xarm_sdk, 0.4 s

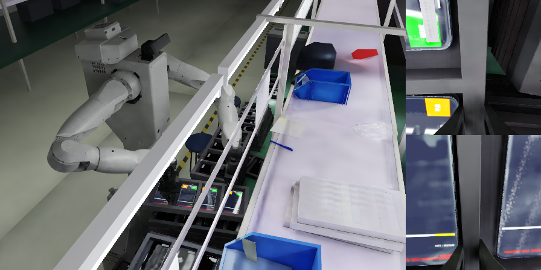R 346 -359 403, 1 0 -100, 98 22 0, 15. L 567 -143 390, -6 -2 -100, -22 98 0, 20. Camera 921 -1433 1603, -30 77 -56, 93 36 0
right.set_servo_cartesian([346.0, -358.9, 403.2, 179.7, 0.3, 102.6])
right.set_gripper_position(142)
left.set_servo_cartesian([567.1, -142.8, 389.7, -179.9, -3.7, -167.3])
left.set_gripper_position(185)

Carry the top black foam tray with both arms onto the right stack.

right.set_servo_cartesian([363.5, -364.2, 360.1, 180.1, 0.1, 101.0])
right.set_gripper_position(0)
left.set_servo_cartesian([597.3, -155.2, 354.0, -180.2, -3.3, -168.5])
left.set_gripper_position(0)
